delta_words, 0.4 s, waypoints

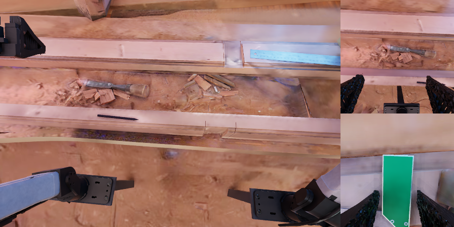R 549 432 378, 6 98 20, 98 -2 -18, 56. L -322 261 254, 6 89 45, 100 -2 -8, 94. Camera 569, -4 93 37, 100 4 0

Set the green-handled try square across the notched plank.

R left 3 down 4 near 8 tipnear 2 cw 1 tipleft 1 close 56 L right 0
